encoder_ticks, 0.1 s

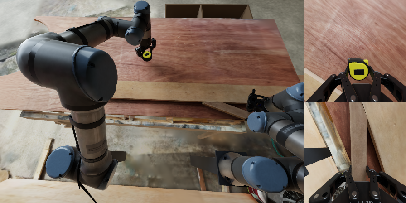R joints -87 -79 -150 -41 90 -67, 279 -505 21, 0 0 -100, 94 -35 0, 51. L joints -102 -127 -80 -63 90 -51, 661 104 61, 0 -1 -100, 63 -78 1, 69. Camera 50 14 765, 37 5 -93, 5 -100 -3
1055,1151,339,1578,3072,1287,51,883,601,1137,1332,3069,1464,69

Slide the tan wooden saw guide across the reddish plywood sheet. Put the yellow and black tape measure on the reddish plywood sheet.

1055,1151,339,1578,3072,1287,11,810,546,1222,1301,3068,1391,28
